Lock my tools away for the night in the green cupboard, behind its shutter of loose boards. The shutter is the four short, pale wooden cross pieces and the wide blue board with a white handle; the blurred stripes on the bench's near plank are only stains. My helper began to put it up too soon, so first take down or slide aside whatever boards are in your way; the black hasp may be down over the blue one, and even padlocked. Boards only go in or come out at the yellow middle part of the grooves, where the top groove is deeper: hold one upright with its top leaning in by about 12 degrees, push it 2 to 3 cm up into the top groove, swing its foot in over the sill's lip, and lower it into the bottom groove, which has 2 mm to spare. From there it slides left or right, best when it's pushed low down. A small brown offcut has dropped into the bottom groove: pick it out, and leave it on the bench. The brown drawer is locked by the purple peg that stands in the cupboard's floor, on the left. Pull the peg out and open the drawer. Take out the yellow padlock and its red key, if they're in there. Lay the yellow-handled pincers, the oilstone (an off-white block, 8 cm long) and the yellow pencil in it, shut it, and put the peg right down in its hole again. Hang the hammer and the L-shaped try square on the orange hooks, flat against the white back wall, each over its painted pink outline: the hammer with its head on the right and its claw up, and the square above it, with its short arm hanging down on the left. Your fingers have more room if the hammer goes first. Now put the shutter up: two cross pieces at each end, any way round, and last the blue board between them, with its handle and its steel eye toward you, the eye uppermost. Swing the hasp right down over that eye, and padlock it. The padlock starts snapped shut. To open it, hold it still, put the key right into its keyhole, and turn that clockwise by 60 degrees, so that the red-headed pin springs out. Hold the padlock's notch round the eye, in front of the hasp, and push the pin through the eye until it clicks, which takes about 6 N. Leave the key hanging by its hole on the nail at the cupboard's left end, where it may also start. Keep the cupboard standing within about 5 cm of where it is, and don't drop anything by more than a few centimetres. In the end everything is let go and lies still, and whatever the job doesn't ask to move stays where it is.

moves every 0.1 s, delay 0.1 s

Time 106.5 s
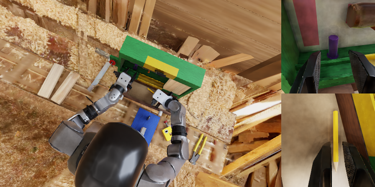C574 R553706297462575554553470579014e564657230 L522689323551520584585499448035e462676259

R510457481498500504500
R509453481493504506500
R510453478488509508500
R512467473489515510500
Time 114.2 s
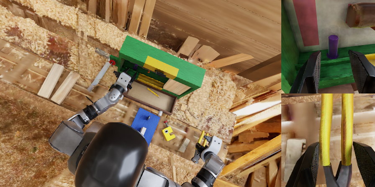C574 R608702239516593533590500457043e569649198 L522689323551520583585499448035e462676259

R480484523501485499490
R480485522501484498490
R477486524501483498490
R481486523502484498490
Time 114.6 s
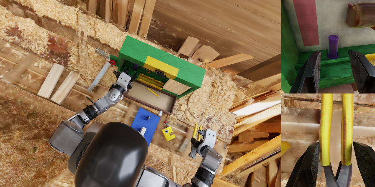C574 R599698247508593536597501475043e570648198 L522689323551520583585499448035e462676259

R480486523502484498490
R477486524501482498490
R480487522501484498490
R479488523501484499490
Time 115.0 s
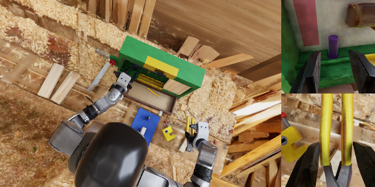C574 R590695255501592539600501496043e571647200 L522689323551520583585499448035e462676259

R477490523501483499490
R481490520501485499490
R479492520501484499490
R478492523501483498490
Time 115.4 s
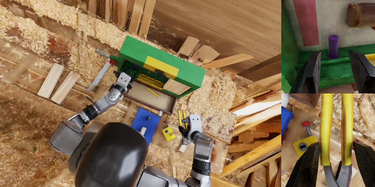C574 R581693261492592538599503514043e573646205 L522689323551520583585499448035e462676259

R481492521501485498490
R479495521501484498490
R476497523501482499490
R480496522502485499490
